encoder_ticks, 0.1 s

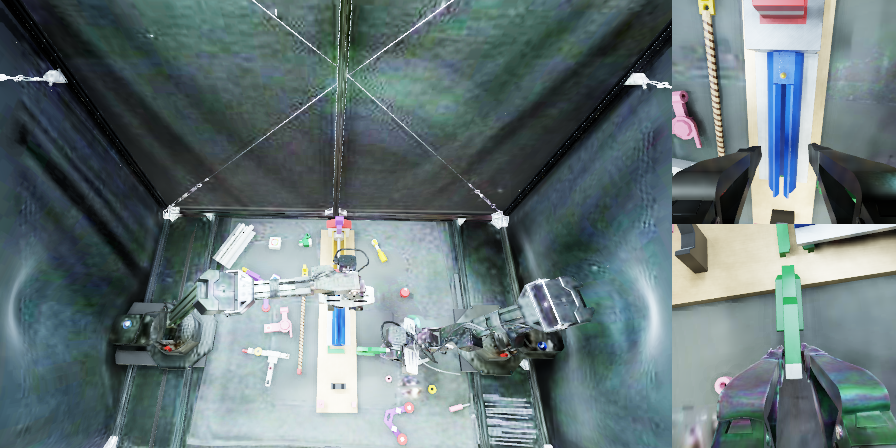R joints 9 -8 66 17 -15 -3, -41 -154 57, -6 68 -73, 99 -4 -12, 10. L joints 8 33 -30 1 90 -85, 68 -17 125, 1 9 -100, 4 -100 -9, 40. Camera -208 17 1216, 45 -1 -89, 2 -100 2
2153,1962,2799,2240,1873,2015,10,2141,2428,1706,2064,3076,1080,40

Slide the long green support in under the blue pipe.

2154,1976,2801,2260,1839,1977,0,2141,2428,1706,2064,3076,1080,40
